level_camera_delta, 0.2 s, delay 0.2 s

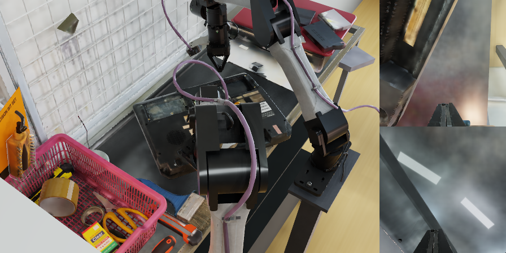R 84 825 1008, 8 97 -22, 9 21 97, 0. L 21 825 622, -10 98 19, 74 20 -64, 0. Camera 875, -1 73 68, 100 1 0

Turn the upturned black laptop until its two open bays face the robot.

R507528482494500497500 L491526528506502501500
